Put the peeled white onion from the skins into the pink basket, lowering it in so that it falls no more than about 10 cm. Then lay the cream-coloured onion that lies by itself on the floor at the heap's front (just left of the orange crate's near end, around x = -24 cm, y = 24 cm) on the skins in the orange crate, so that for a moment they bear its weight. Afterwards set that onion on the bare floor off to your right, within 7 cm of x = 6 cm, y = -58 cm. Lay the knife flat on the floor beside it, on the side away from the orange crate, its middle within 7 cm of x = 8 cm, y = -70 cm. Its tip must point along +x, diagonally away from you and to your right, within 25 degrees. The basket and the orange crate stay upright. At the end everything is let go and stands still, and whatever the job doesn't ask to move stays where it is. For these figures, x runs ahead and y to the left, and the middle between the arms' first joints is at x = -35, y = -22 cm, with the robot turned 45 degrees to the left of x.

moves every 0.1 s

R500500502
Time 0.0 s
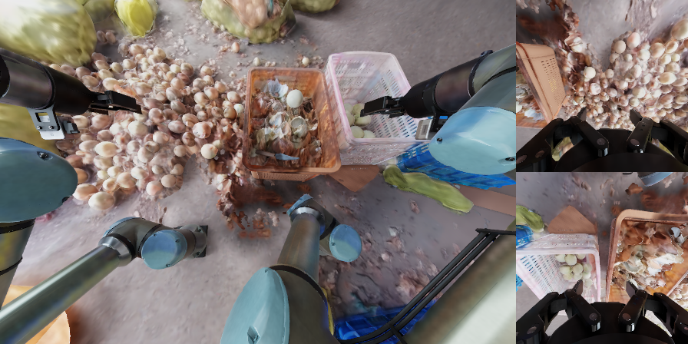C571 R591591331499588547400499500087 L409588329500588548400503496087

R499499508498501502500
R498499518495503505500
R496500529491505507500
R492503539489506508500
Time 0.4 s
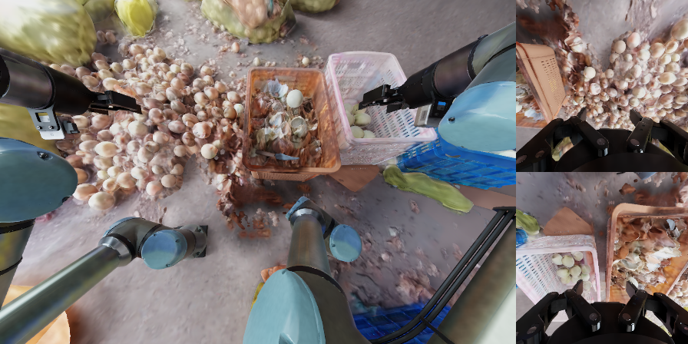C571 R591591336496590543400494503087 L409588329500588548400503496087

R486508549486506508500
R479514558485507507500
R471522565484508504500
R461530569484509502500
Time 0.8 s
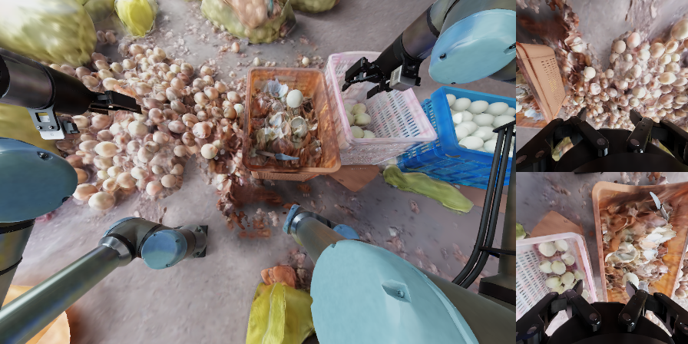C571 R582596359491597524402487516087 L409588329500588548400503496087

R453537568485509500500
R445542564485508498500
R441546557487507496500
R440546549489506495500
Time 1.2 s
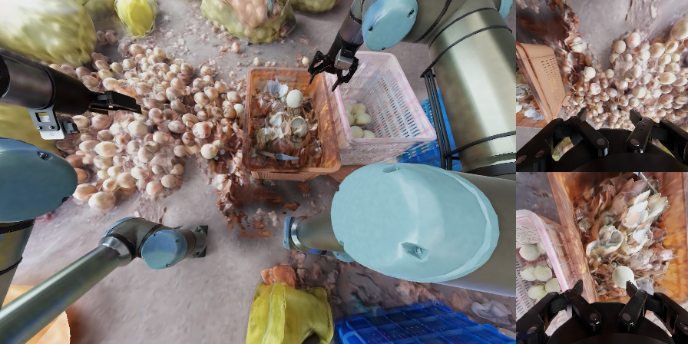C571 R563612382495600507404494527087 L409588329500588548400503496087

R445542538492505495500
R456533528494504496500
R472522516496503497500
R487511507
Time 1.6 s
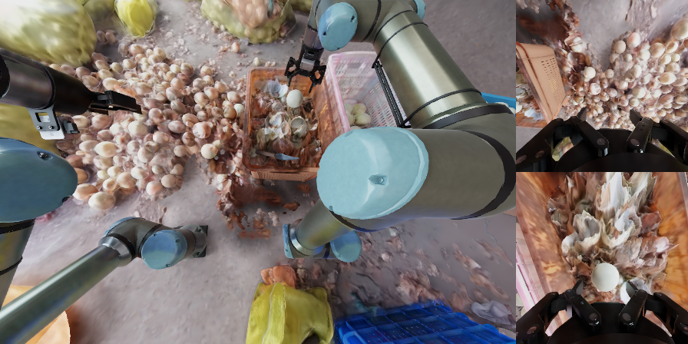C571 R549623391500600500405500532087 L409588329500588548400503496087

R497503501
hold
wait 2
R500506500
R500512501
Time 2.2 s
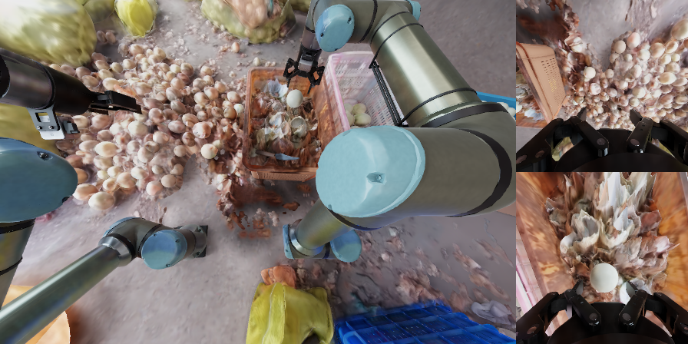C571 R548623391500600499405501532087 L409588329500588548400503496087

R500516501
R499517501
R499518501
R499518501501500501500
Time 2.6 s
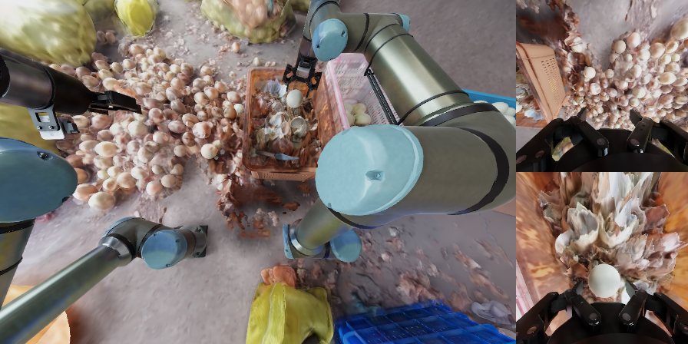C571 R548630392500600500405500532087 L409588329500588548400503496087

R499517501
R500516500
R501513501
R501513500
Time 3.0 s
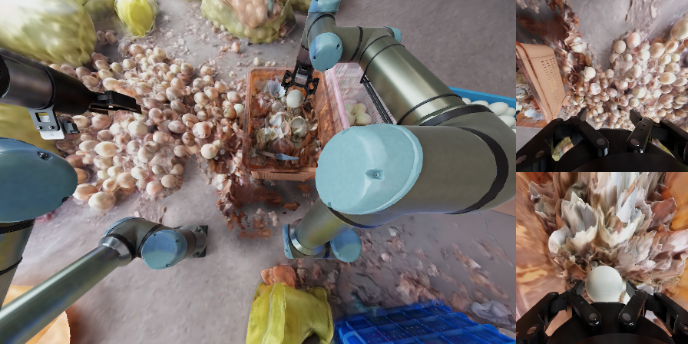C571 R548635392500600501405499532087 L409588329500588548400503496087

R500512501
R500510500
R500509501
R500507500
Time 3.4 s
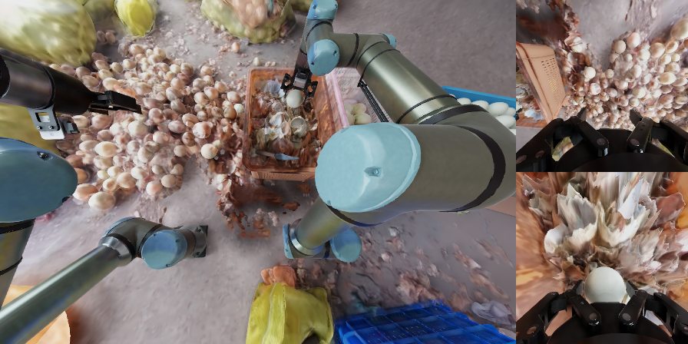C571 R548638392500600501405499532087 L409588329500588548400503496087

R500505501
R500503500499500500472
R500502500500500500472
R500501500500500500473
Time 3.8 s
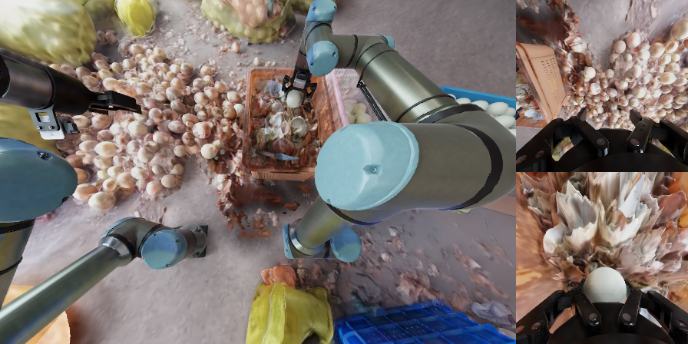C571 R548640392500600500405500532076 L409588329500588548400503496087

R500501500500500500483
R500500500500500500483
R500500500500500500483
hold
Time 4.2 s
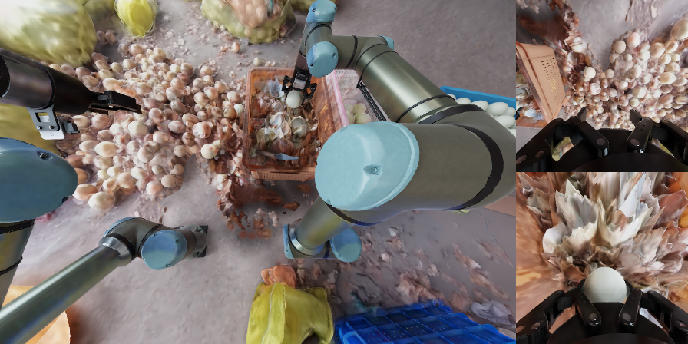C571 R548640392500600500405500532076 L409588329500588548400503496087

hold
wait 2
R500492500
R500485500
R507468500
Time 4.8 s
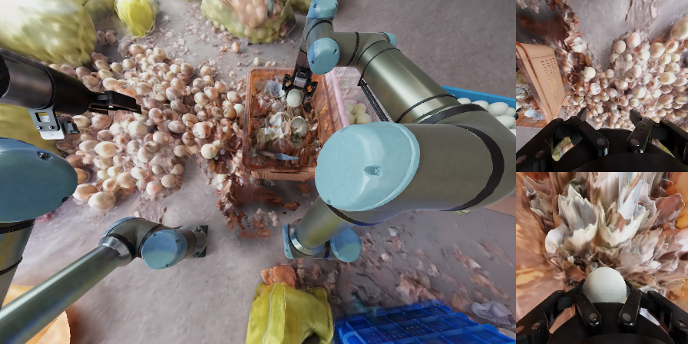C571 R548637392500600500405500532076 L409588329500588548400503496087

R514455499500498500490
R529451497500496500490
R539455496500493500490
R549462495501492500490
